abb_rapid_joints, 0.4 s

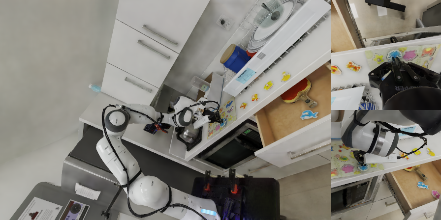R joints 6 27 -2 -132 20 165 -23, 544 36 36, 10 10 -99, -12 99 9, 11. Camera -26 -774 567, 49 86 -16, 31 -34 -89
MoveAbsJ [6.1,26.7,-2.2,-131.8,20.3,164.6,-23.2], vmax, fine, tool0;
g_MoveTo 10.9;

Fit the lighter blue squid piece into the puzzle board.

MoveAbsJ [5.5,27.2,-1.2,-131.8,21.1,167.6,-24.1], vmax, fine, tool0;
g_MoveTo 0.4;
